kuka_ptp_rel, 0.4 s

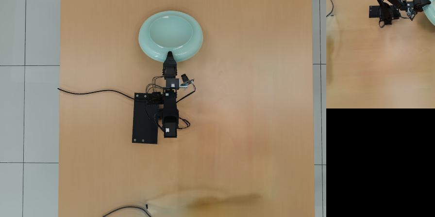R joints -2 -23 67 -49 -90, 150 0 95, 99 0 -12, 12 -1 99, 18. Camera 0 0 706, 2 3 -100, 0 -100 -3

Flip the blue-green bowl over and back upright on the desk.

PTP_REL {A1 -0.11, A2 8.30, A3 -16.52, A4 -1.89, A5 0.10}
GRIP(0.0)
